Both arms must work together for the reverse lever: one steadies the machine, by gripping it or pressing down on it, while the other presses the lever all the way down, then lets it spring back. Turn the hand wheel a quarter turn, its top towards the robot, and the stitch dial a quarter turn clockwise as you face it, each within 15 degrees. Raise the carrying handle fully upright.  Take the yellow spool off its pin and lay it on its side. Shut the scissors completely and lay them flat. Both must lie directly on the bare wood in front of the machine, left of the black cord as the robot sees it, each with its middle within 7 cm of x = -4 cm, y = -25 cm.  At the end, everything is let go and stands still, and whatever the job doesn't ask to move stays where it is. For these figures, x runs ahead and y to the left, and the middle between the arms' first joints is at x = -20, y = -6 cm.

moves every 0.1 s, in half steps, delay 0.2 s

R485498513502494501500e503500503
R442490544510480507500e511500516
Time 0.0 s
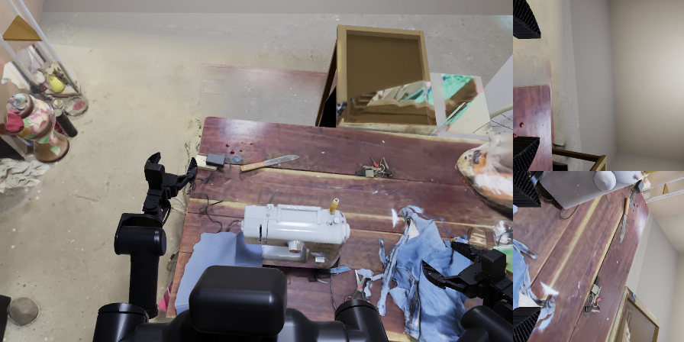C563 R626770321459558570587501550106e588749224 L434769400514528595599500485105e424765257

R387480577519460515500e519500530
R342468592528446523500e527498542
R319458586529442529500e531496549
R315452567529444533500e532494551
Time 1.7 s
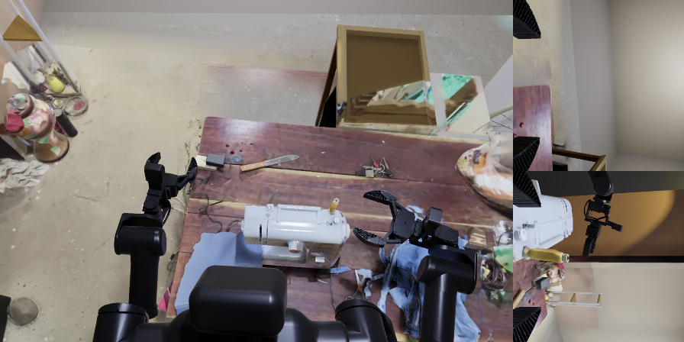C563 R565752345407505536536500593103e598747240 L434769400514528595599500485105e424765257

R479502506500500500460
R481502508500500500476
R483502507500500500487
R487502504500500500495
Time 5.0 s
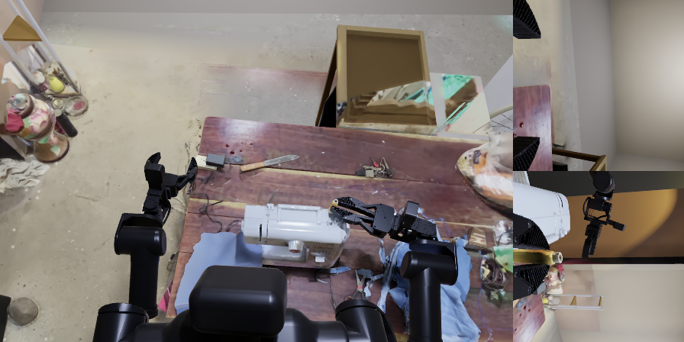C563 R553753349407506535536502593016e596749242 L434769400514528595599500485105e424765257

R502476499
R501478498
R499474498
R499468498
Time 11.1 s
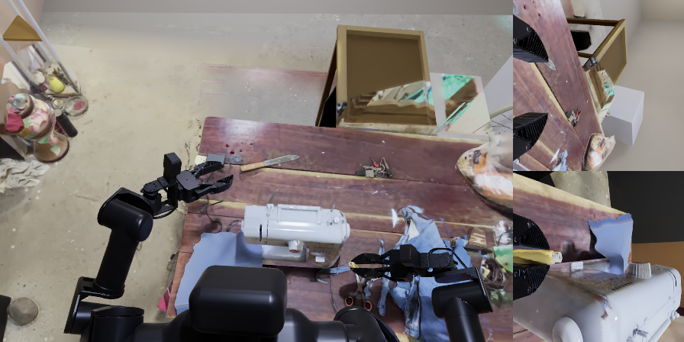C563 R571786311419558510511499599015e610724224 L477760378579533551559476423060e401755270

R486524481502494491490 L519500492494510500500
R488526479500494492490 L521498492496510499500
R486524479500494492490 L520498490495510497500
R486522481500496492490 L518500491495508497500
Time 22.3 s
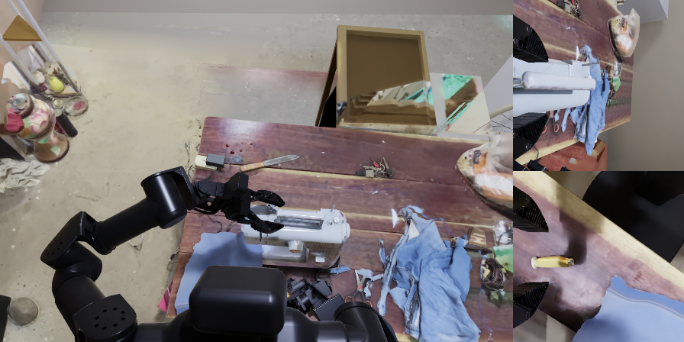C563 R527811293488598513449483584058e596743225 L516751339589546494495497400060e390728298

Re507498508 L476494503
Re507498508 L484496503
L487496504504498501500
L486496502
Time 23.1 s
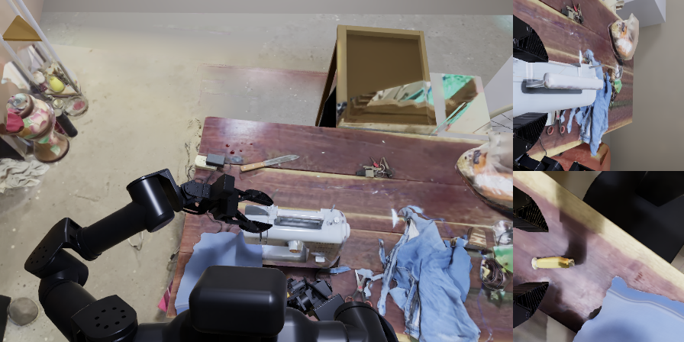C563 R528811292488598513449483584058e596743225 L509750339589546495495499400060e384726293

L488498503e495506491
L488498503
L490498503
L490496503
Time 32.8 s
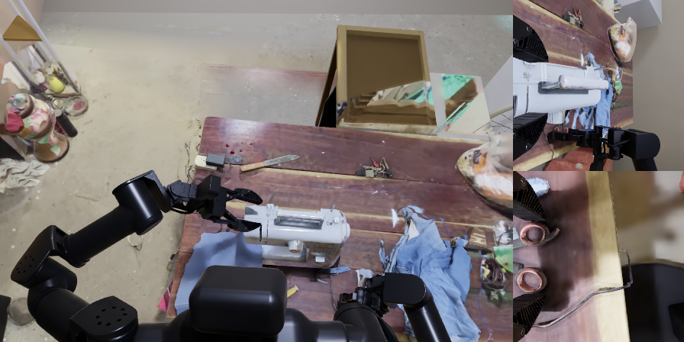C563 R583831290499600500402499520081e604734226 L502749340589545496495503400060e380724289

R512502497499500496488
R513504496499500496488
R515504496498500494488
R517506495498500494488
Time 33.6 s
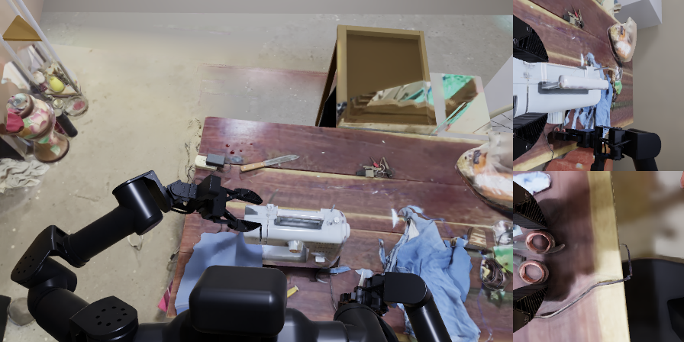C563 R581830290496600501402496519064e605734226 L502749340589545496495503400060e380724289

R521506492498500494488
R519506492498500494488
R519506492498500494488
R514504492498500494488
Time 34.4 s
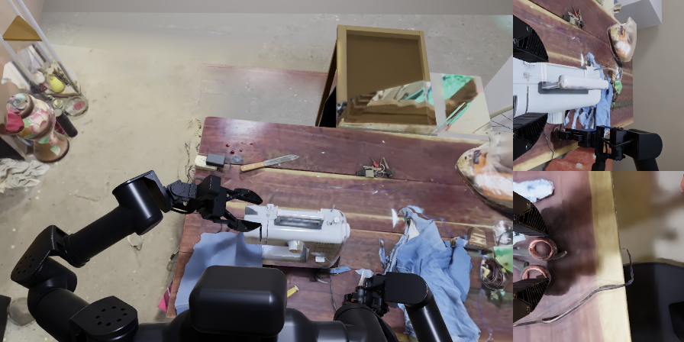C563 R584829290499600501402499520047e605733226 L502749340589545496495503400060e380724289

R504504493498500499495
R504504493
R504504493
R504504493498500499506
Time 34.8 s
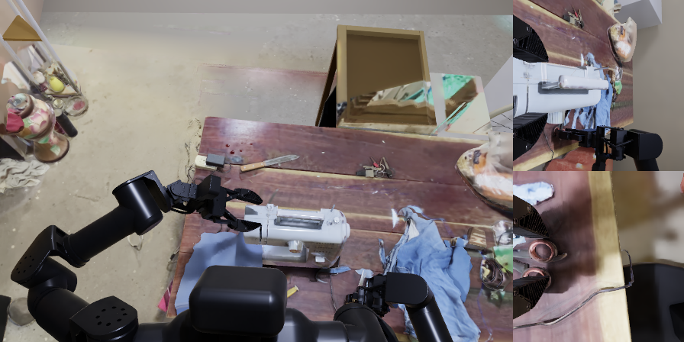C563 R584829290499600501402499520044e605733225 L502749340589545496495503400060e380724289

R504504493
R504504493
R504504493
R504504493
R504504493
R504492493499500498538
R504480493499500498538
R499480496498508499531
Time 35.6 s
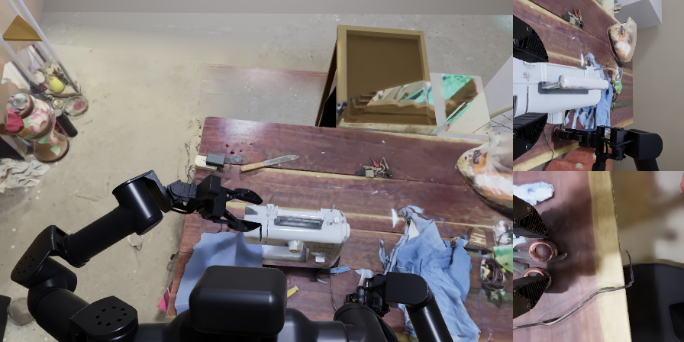C563 R584828289500600500402500521050e605733225 L502749340589545496495503400060e380724289

R496490501499516498514
R494496502500518500500
R489496499498518501500
R494496502499520498500
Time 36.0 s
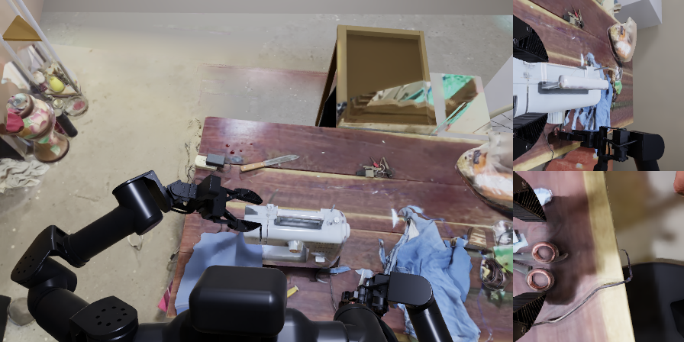C563 R583826289500600500404500529081e604733223 L502749340589545496495503400060e380724289

R490496501500520500500
R491498498500510500500
hold
hold
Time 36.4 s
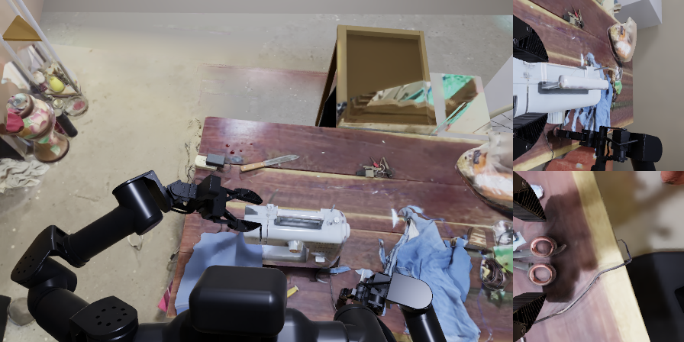C563 R582825290500600499408501540081e602735221 L502749340589545496495503400060e380724289

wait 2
R499504498
R500510500
R498512501501502502500
R498512501
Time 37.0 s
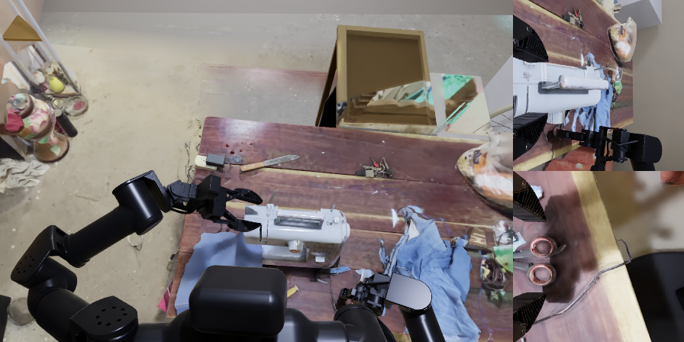C563 R582826289501600499408501540081e601735221 L502749340589545496495503400060e380724289

R500510500
R499510502
R499510502500502500500
R498508501
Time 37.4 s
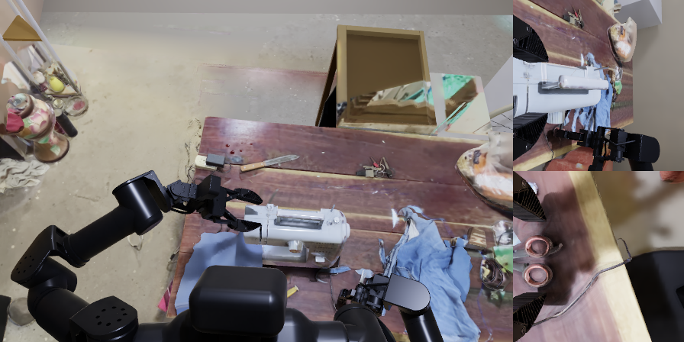C563 R582828289501600500409501541081e600736221 L502749340589545496495503400060e380724289

R498508501
R499508502
R499510502
R499510502
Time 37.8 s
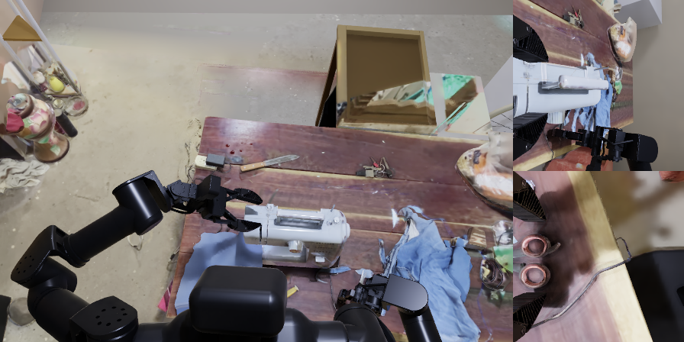C563 R582830289501600499409501542081e600737221 L502749340589545496495503400060e380724289

R498510501
R499510502
R499508502
hold
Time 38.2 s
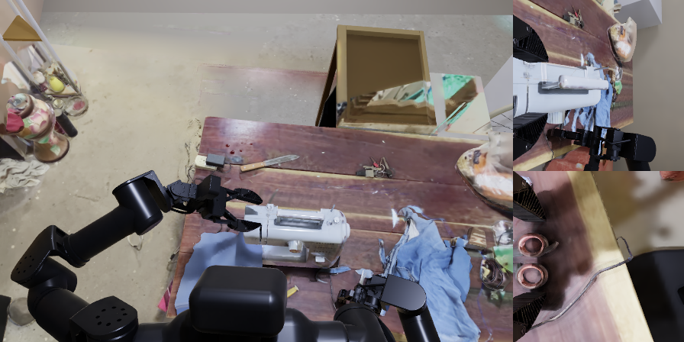C563 R582832289501600499409501542081e599737222 L502749340589545496495503400060e380724289

hold
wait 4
R500500500500500500492
R500500500500500500492
R500500500500500500484
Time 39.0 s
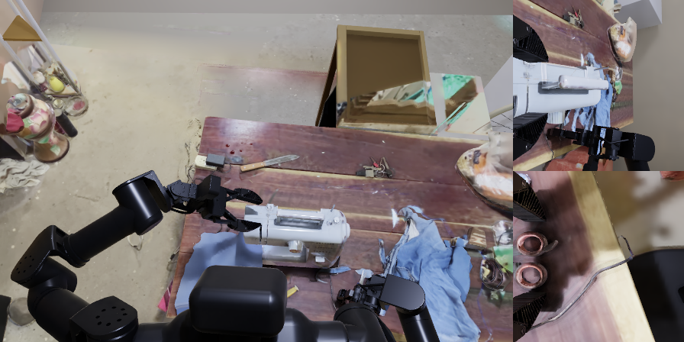C563 R582832290501600500409501542080e599738222 L502749340589545496495503400060e380724289

R500500500500500500484
R501500498498500501484
R501498496498500501484
R501498498498500501484
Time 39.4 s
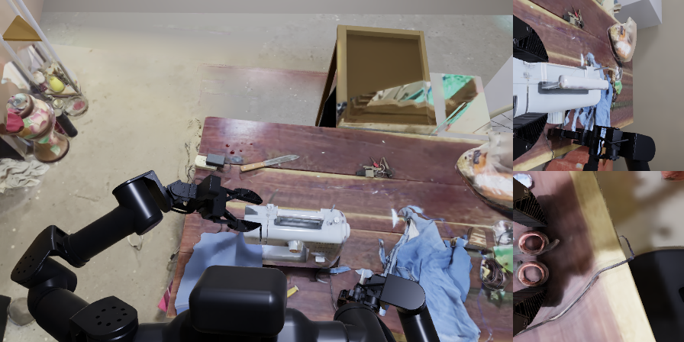C563 R582831290501600500409501541066e599738222 L502749340589545496495503400060e380724289

R501500498500500500492
R501500498500500500492
R499500498500500500492
hold
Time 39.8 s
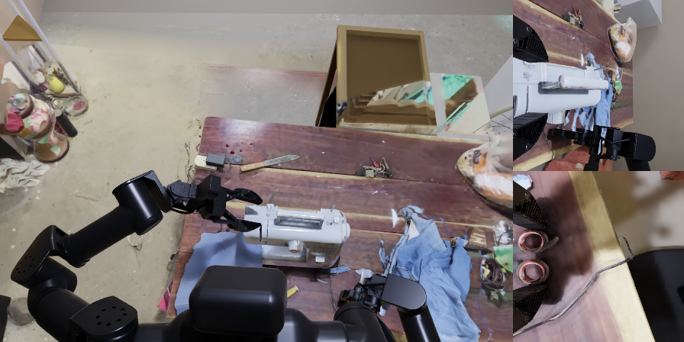C563 R582831290500600500409501541066e600737222 L502749340589545496495503400060e380724289

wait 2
R501488498
R501476496
R501468498
R502476499
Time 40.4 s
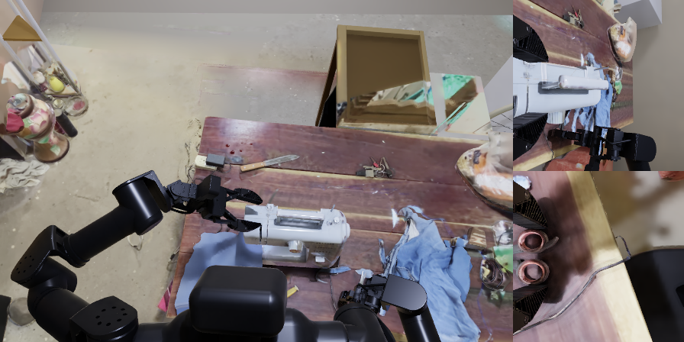C563 R581829289500600499409500542066e600736221 L502749340589545496495503400060e380724289

R501478496
R500476492
R497472488
R497472488
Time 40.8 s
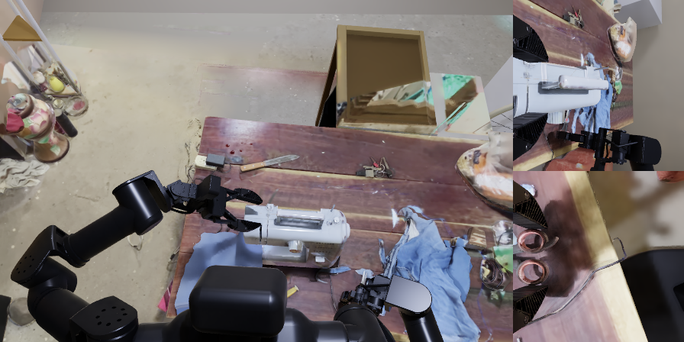C563 R581825287500600499409500542066e600734219 L502749340589545496495503400060e380724289

R497476488
R501486496
R500494500
hold
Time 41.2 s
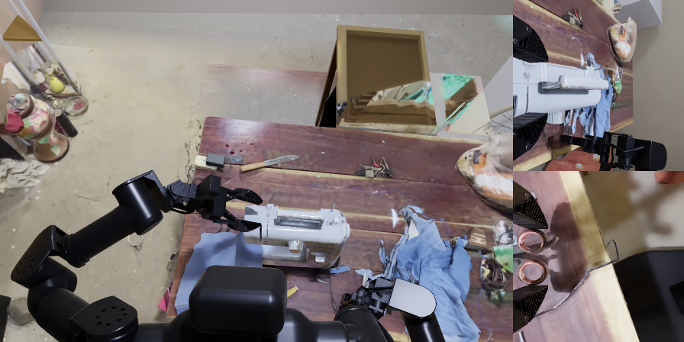C563 R581820285500600499409500541066e601732217 L502749340589545496495503400060e380724289

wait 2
R487500500500496500490
R477502499500492500490
R468504499500490500490
R469502501500490500490
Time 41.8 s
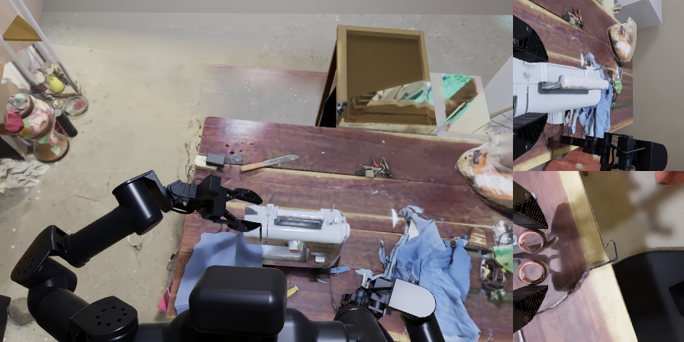C563 R579820285500600499408501540066e600732217 L502749340589545496495503400060e380724289

R466502499500490500490
R468502499502490499490
R473502500501490502490
R471502500501490502490
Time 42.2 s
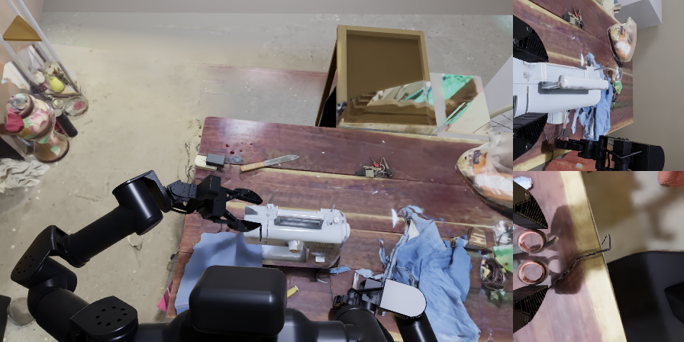C563 R573821284501600499406501533066e600734218 L502749340589545496495503400060e380724289

R471502500500490500490
R466502499500490500490
R466502499500490500490
R466502499502490501490
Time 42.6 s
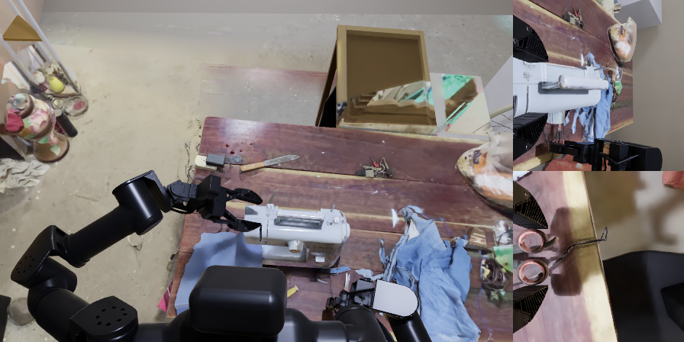C563 R568821284501600499404501527066e599735219 L502749340589545496495503400060e380724289

R466502499502490501490
R471502500501490502490
R473502500500490500490
R471502500500490500490
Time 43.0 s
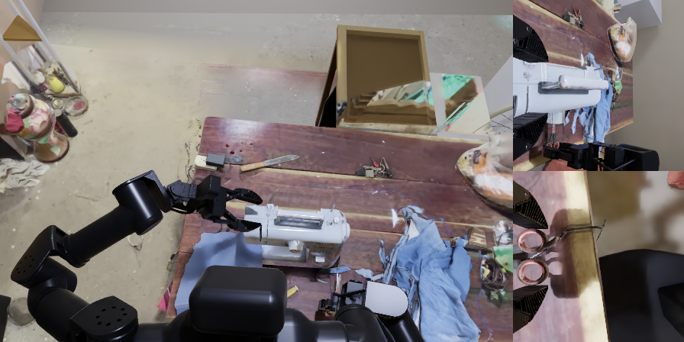C563 R562822283500600500402500521066e598737220 L502749340589545496495503400060e380724289

R466502499500490500490
R466502499500490500490
R466502499501490502490
R466502499501490502490
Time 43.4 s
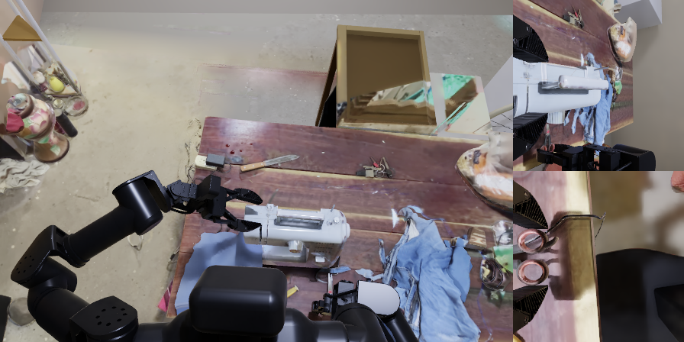C563 R557822283501600499401501515066e597740222 L502749340589545496495503400060e380724289

R473502500502490501490
R475506501502492501490
R479510500500494500490
R479512500500494500490
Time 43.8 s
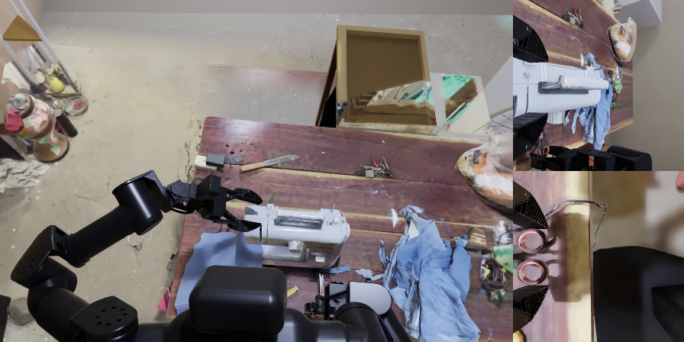C563 R552823283501600500400501509066e596742223 L502749340589545496495503400060e380724289

R482510501500494500490
R483510499501494502490
R485510500
R487508500500496500490
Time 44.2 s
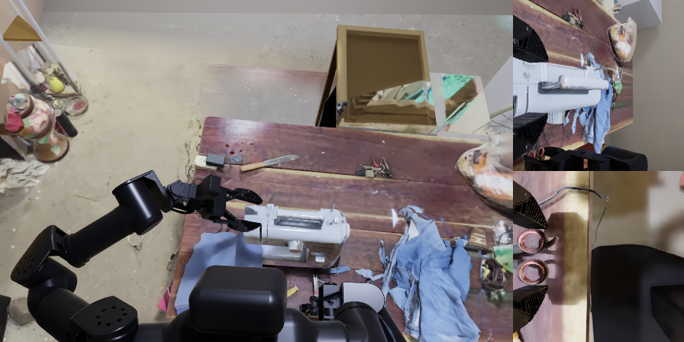C563 R548825283501600500400501505066e594744224 L502749340589545496495503400060e380724289

R487506500e501506512
R490506501500496500490
R490506501
R494506502
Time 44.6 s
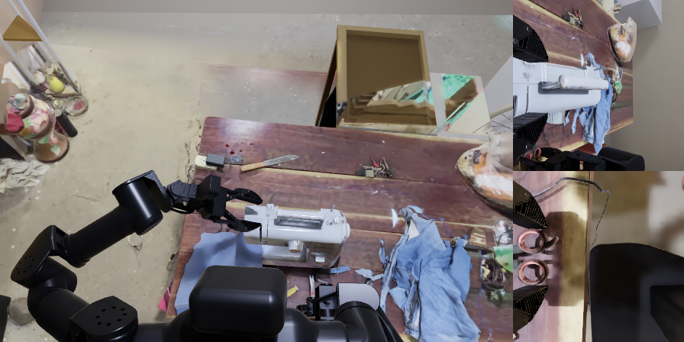C563 R546826282500600500400500503066e594745225 L502749340589545496495503400060e380724289

R496506501
R498508501
R498510501
R498510501
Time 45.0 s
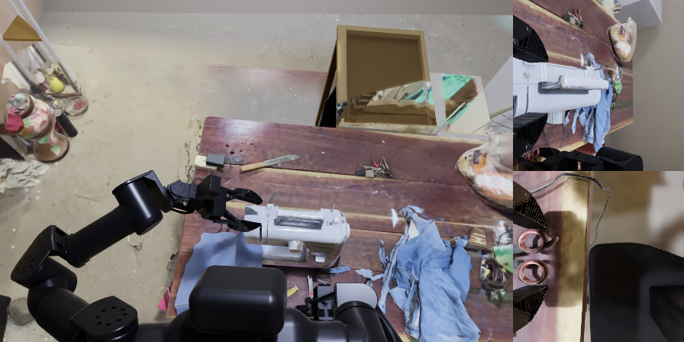C563 R546828282501600500400501503066e594745226 L502749340589545496495503400060e380724289

R498510501
R496510501
R496510501
R498510501
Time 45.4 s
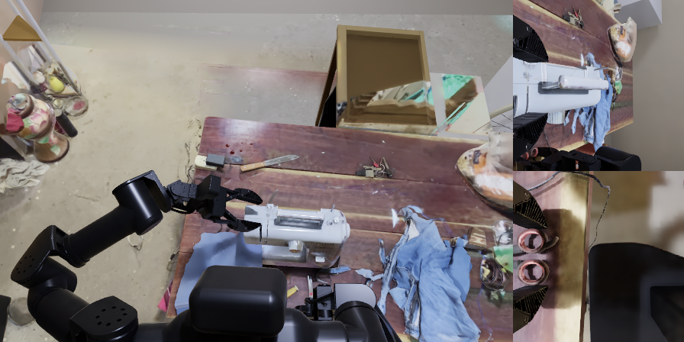C563 R546830282501600500400501503066e593746226 L502749340589545496495503400060e380724289

R498510501
R498506501
hold
hold
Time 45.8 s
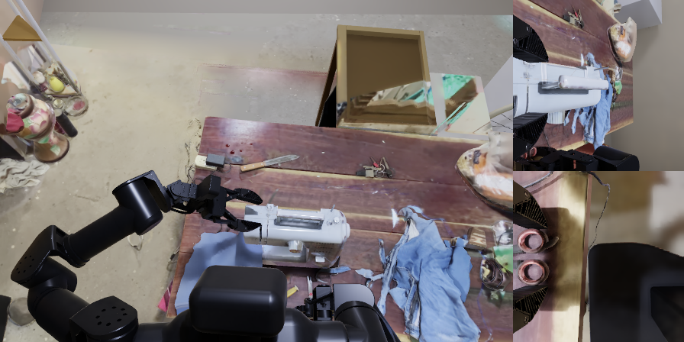C563 R546831282501600500400501503066e593746226 L502749340589545496495503400060e380724289

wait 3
R500500500500498500516
R500500500500498500516
R500500500500500500514
R502500499500500500506
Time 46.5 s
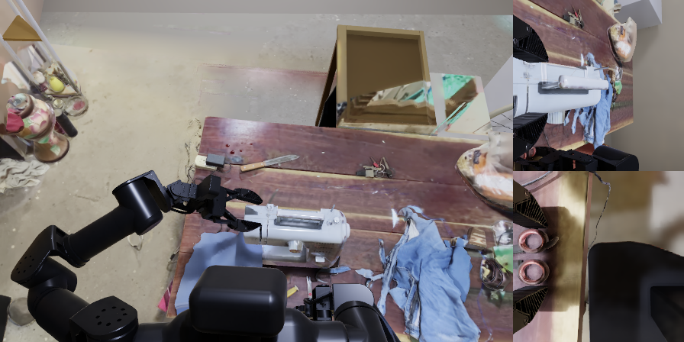C563 R545831282500600500400500502075e593746226 L502749340589545496495503400060e380724289

hold
hold
hold
hold
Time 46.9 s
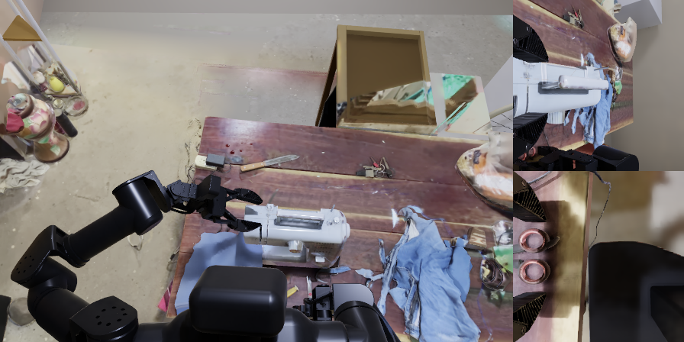C563 R545831282500600500400500502081e593746226 L502749340589545496495503400060e379724288

R502488501 L498502494504500499500
R503476503 L499504488508500498500
R504470507500502500500 L497506482510500497500
R504470507 L497506482507502496500
R504470507500504500500 L494508481507502496500
R504470505 L495508483508502498500
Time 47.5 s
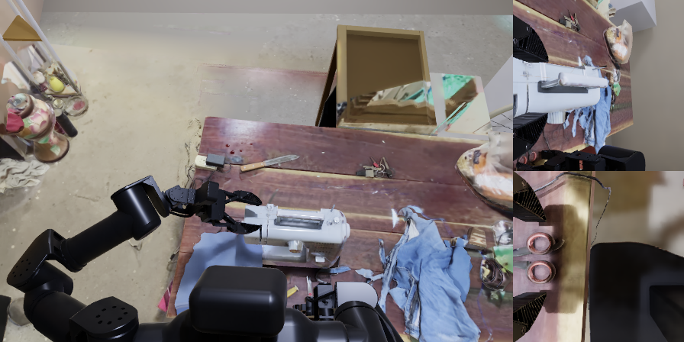C563 R546826283500600500400500503081e594745227 L501749338590543499495509401060e377724285

R504470505 L496508480508502498500
R504476505 L497506484505500496500
R509480510501506502500e523482508 L497508482505500496500
R516480512501510504500e529476506 L497508482508502498500
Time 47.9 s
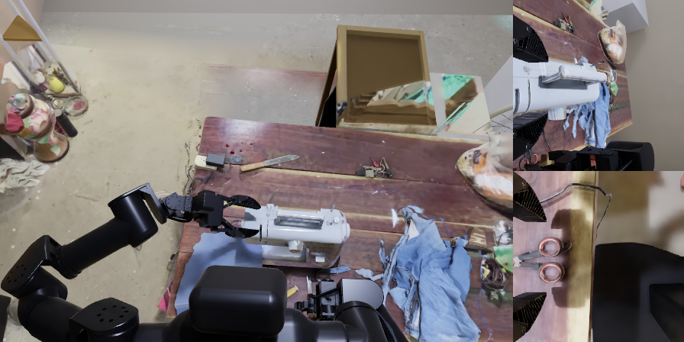C563 R546821284500600499400500504081e597743227 L501750335591541501494515401060e375724281

R520480513501510502500 L496508480510502497500
R520480511499512502500 L496508480509502495500
R520480513499512502500 L496510478507502496500
R523480514501510502500 L496510478507500496500
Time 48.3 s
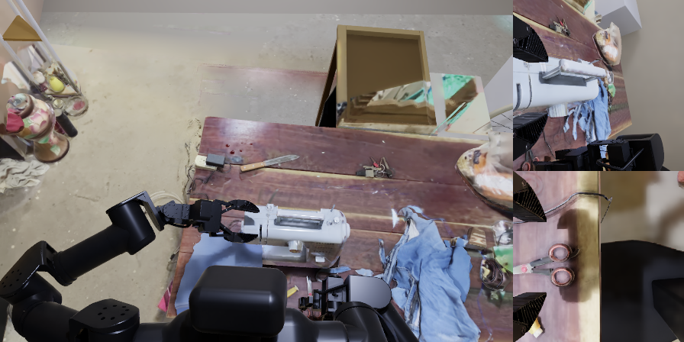C563 R549817286497600499401497512081e601740228 L500751332592538503494522403060e373723278

R518484511501508502500e523476506 L496508480507500496500
R516484512499510502500e525474507 L496508480508502498500
R520482511499512502500 L497508482510502497500
R523482514501512502500 L498508480509502495500
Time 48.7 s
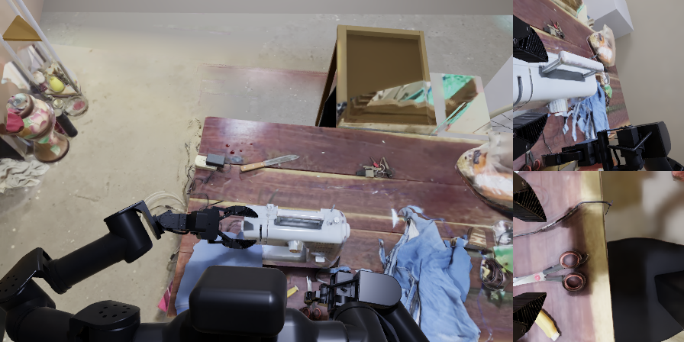C563 R553813288495600499402496519081e603737228 L499752329593536505494528404060e371723274

R520482513501512502500 L498510478509502495500
R521482515499512504500 L496510480509500495500
R521484515499512504500e517480501 L496510480509500495500
R517490510500508500500e516482504 L497508484
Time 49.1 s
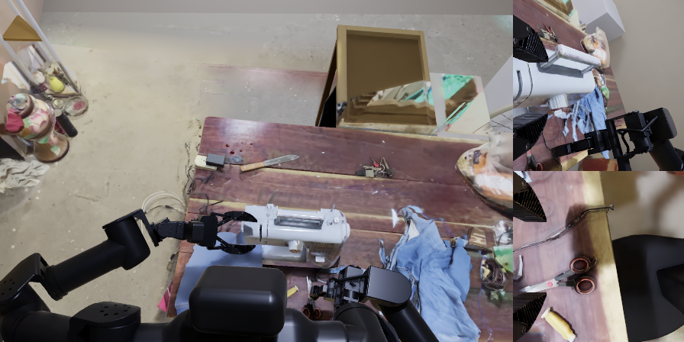C563 R557810291493600499404493527081e606733228 L498753326594532507495536407060e370722271

R517490508498508501500 L500506485504500499500
R515486510499510502500 L500506487508500498500
R523484516501512502500 L501508483509502495500
R522482512499512502500 L499510484509500495500
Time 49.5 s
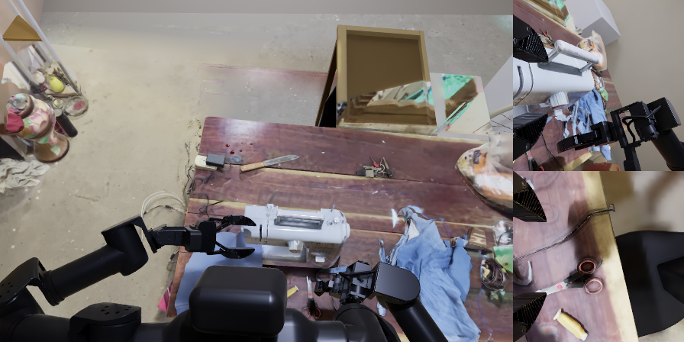C563 R560807293491600499406492533081e608731228 L498754324595530509495541409060e369722268

R522482512499514502500 L498512486509500495500
R525484514499512502500 L499512484509500495500
R517490510501508502500 L497510490
R517490510501508502500 L499510490504500499500
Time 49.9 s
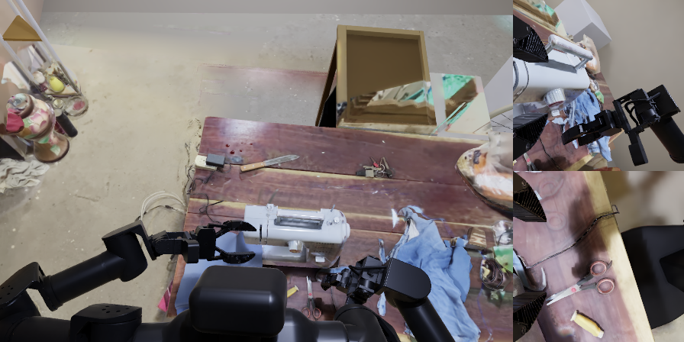C563 R564804296489599499409490541081e609729227 L499755321596525511497549413060e369722267

R515486510499510502500e510484499 L500508494508498498500
R521484515499514502500e511482501 L504510491509498495500
R523484514499512502500 L503510489509500495500
R522484512499512504500 L503512489509500495500
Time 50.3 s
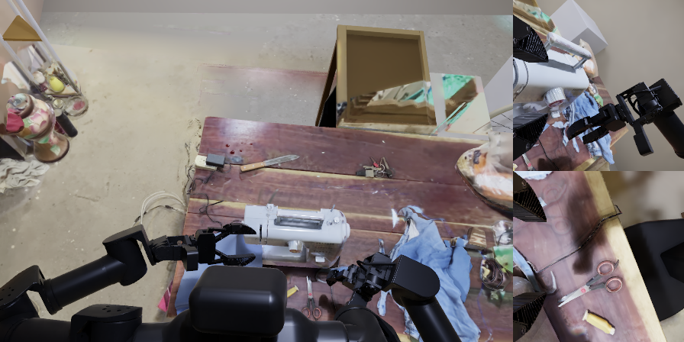C563 R567801298487599500413489547081e610727227 L499756320597523513499554416060e369723265

R523482514501512502500 L503510489509498495500
R515490508500508500500 L502508491
R513490509499510502500 L502508493505500496500
R516486512497512505500 L505510494509500495500
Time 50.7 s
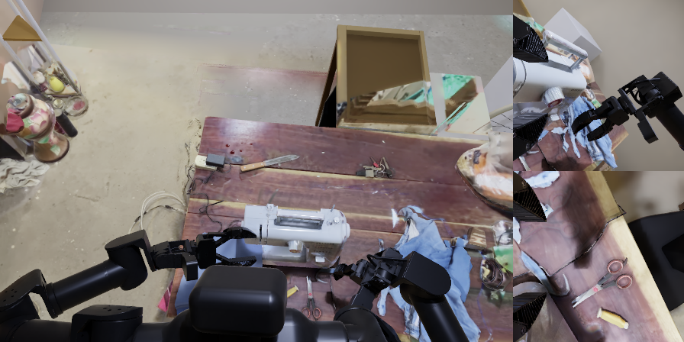C563 R571798301486599501416488553081e611725227 L499758318597519515501558419060e369724264

R522484517499514504500e509484504 L506512492509498495500
R522484517499514502500e511482503 L505510490511498495500
R521482515499514502500 L505510490511498495500
R517486510499510502500 L504512493508498498500
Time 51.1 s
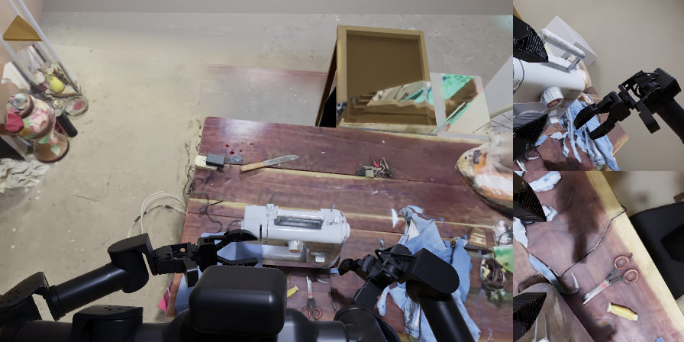C563 R574795303482598501422485561081e612724227 L500759317598514517504565424060e370726263

R514488513499512502500 L507512494508498498500
R515486516497516505500 L508510493511498495500
R514482521497516505500e510486507 L510512493512498492500
R517482524499516504500e511484509 L510514493513498494500
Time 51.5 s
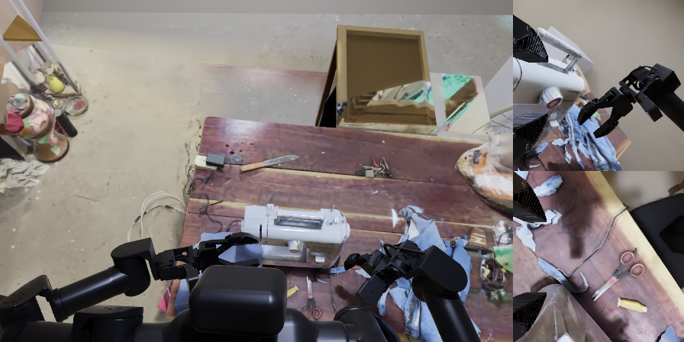C563 R577792306480598501428484568081e613722228 L502760316598510520507571430060e371729263

R513486515499512502500 L508512493509498495500
R511488516497514505500 L511512495509496495500e513522488
R510486520495516506500 L513514496513496494500
R512482526497518505500 L513512496514496492500
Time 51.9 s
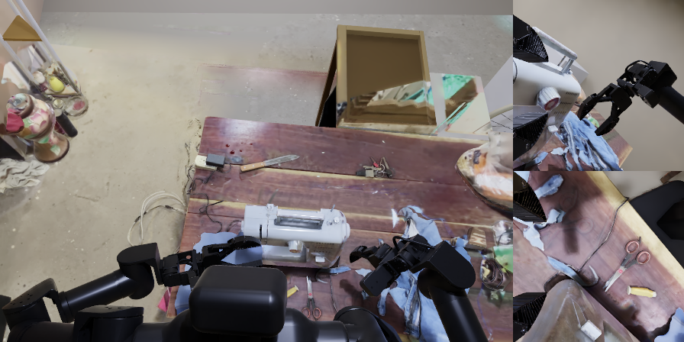C563 R579789309477597502436483575081e614721229 L504762315597504522511576436060e374733262

R509482524497518505500 L510512499512496492500
R507484525496518507500e510484514 L514516498515496494500
R506484527496518507500e513482515 L516518497517494493500
R505486526495520506500 L518516497514494492500
